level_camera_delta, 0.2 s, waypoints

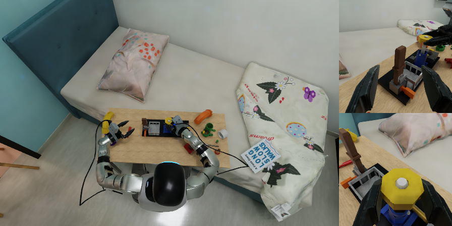R 14 1001 497, -66 26 70, 73 0 69, 48. L -209 963 446, 77 0 63, 63 0 -77, 59. Camera 1226, 2 87 48, 100 -2 0

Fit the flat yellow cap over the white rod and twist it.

R500527501500500501456 L500500500500500500501
